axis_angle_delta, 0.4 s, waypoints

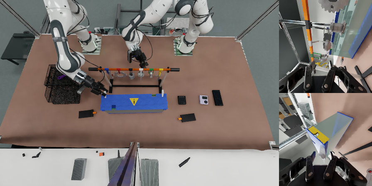R 610 -222 253, 42 78 -46, -72 -2 -69, 60. L 390 81 258, 89 45 12, 17 -6 -98, 58. Camera 868 27 1050, -31 0 -95, -1 100 0

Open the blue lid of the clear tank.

right position: 1.9 1.1 1.0; rotation: -0.77 -0.30 -0.56 0.6; gripper: 6.0
left gripper: 5.8
